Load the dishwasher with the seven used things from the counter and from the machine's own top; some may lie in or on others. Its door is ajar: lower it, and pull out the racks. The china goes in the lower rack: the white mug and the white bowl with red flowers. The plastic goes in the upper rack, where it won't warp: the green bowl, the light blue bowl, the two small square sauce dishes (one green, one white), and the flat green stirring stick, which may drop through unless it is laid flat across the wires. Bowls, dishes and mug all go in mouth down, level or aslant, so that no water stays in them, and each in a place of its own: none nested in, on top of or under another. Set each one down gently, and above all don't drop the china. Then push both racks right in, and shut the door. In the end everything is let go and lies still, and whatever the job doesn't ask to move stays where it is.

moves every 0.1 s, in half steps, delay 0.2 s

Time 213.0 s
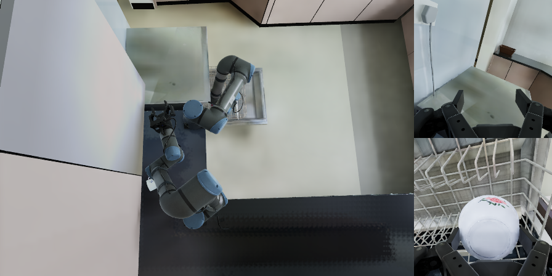C579 R523999431456590507486501401087 L434817362469521593589472536078

L369560370470468474500
L380562357470468472500
L399566346472468468500
L418566339474468466500
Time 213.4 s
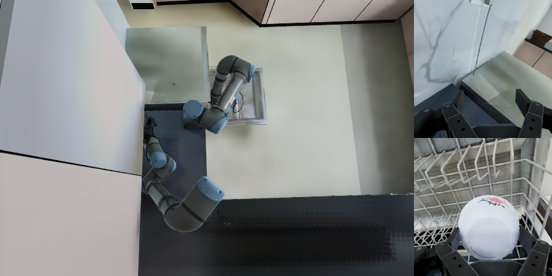C579 R523999431456589507486501401087 L405829339456546577573469561078

L440566337477468464500
L458566342481470464500
L477562348485470465500
L494558359489472465500
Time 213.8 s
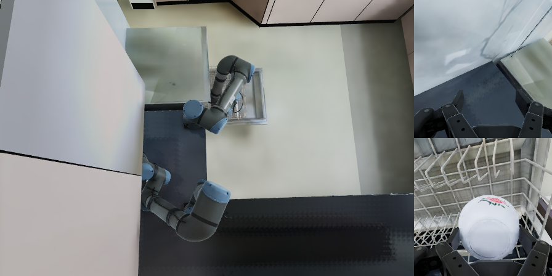C579 R523999431456589507486501401087 L391842309454568558552467579078

L510552372491474465500
L516546389492478467500
L523540407496480472500
L524532424498482476500
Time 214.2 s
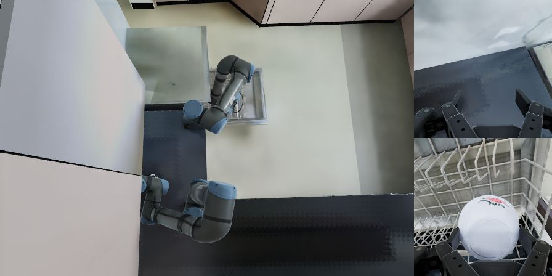C579 R523999431456589507486501401087 L390852284462581545529464589078

L524526442499484482500
L519518457499490486500
L514512477501494492500
L505504488
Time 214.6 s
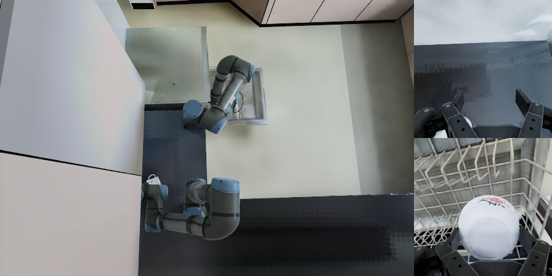C579 R523999431456589507486501401087 L394858271470587540514463592078

hold
hold
hold
hold
